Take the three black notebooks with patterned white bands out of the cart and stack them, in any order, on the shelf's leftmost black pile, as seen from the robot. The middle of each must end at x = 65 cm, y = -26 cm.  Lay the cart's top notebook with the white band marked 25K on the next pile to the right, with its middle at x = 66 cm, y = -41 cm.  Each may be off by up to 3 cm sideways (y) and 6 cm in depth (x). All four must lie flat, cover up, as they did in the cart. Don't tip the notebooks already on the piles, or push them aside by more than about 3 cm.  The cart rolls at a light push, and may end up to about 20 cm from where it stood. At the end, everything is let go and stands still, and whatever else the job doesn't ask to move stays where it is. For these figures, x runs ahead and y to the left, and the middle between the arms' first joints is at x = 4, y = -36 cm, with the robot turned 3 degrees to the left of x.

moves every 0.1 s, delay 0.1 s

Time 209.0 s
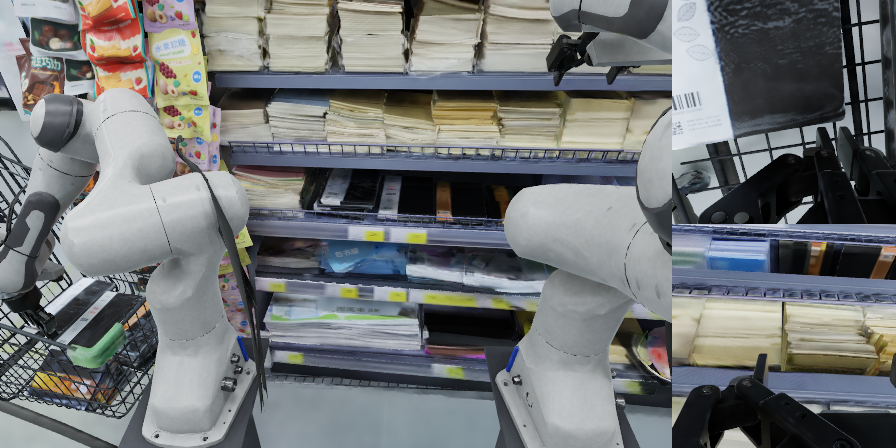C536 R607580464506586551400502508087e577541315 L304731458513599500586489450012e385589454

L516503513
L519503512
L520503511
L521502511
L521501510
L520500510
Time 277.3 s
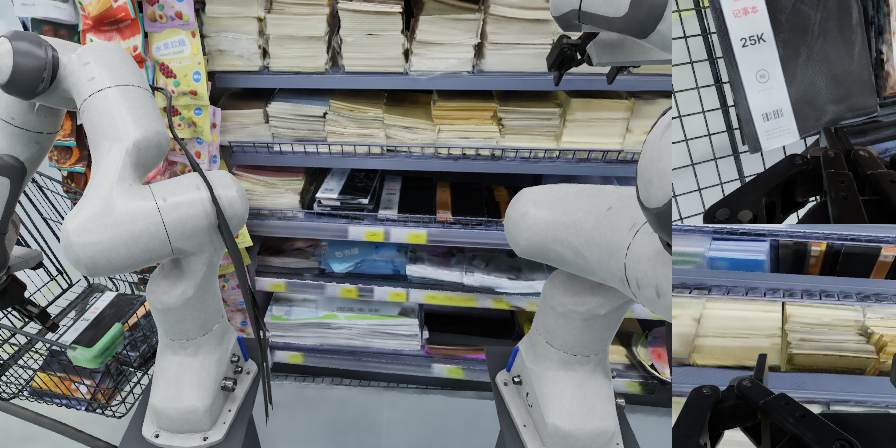C536 R607580464506586551400502508087e577541315 L325707440532594510584477451005e386560445

L485527478491496512514
L486525478491497512500
L488523478491497511500
L489521478491498510491
L489520478491499509486
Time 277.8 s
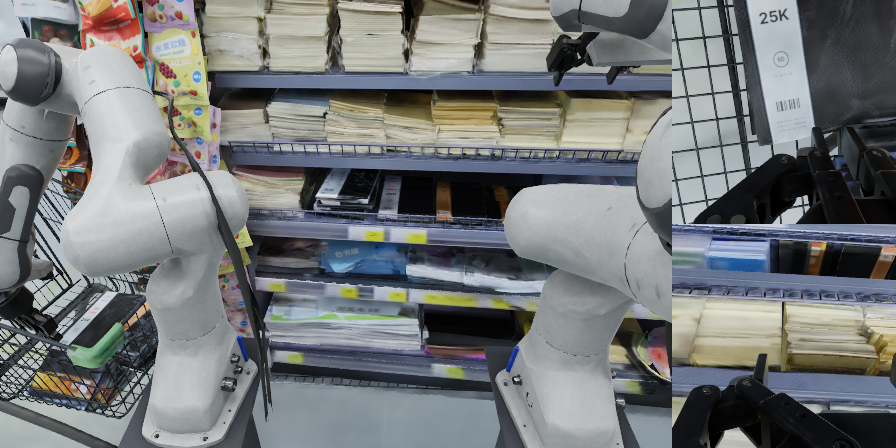C536 R607580464506586551400502508087e577541315 L324713438523597510589483458015e386563447

L489519478491499509489
L488519478491499509500
L489517478491499508500
L489514479491500507500
L490511479492501506496
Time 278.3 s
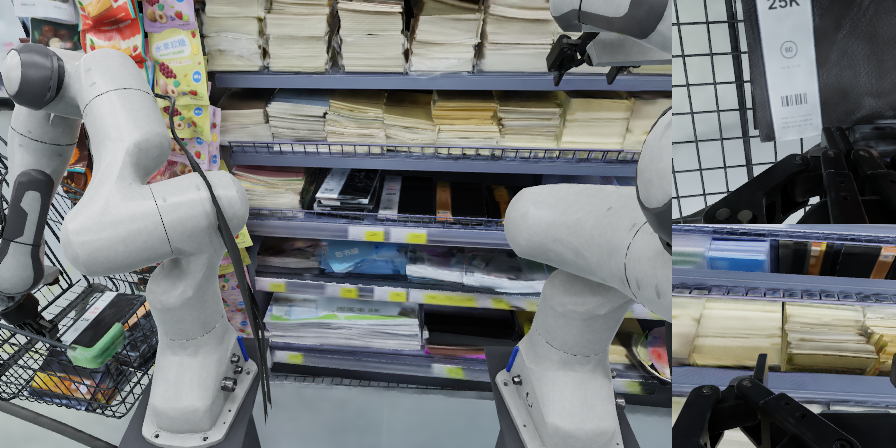C536 R607580464506586551400502508087e577541315 L323717438519598508591485461005e387565448

L489509480492501506514e500510505
L489508480493501506500
L490508481493501505500
L493507483494502503491
L495506488496502502486
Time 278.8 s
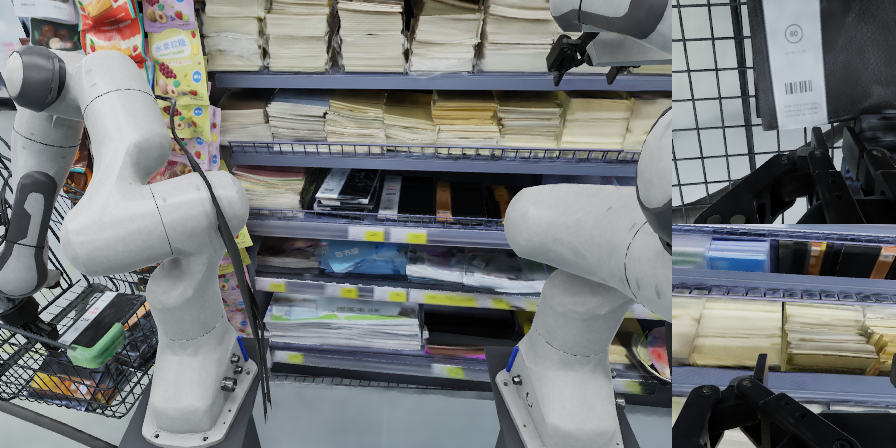C536 R607580464506586551400502508087e577541315 L322718436516599505591487461015e387566449

L494504488496502502489
L494503488496501502500
L494502489497501501500
L495502489
L495501489
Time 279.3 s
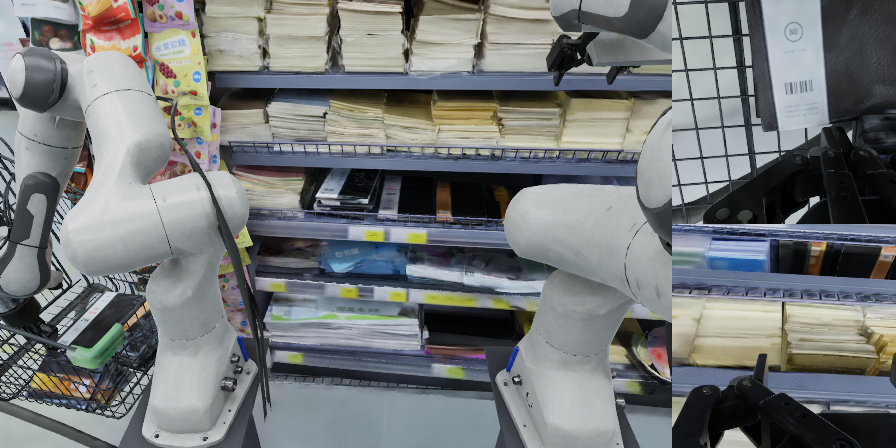C536 R607580464506586551400502508087e577541315 L322719435515599503591488461005e387566450

L496501489
L496501489
L496501489
L496501489
L496501489
L496501489
L496501489
L496501489
L491500497
L486499505
L477502503
L473504500
L477504498
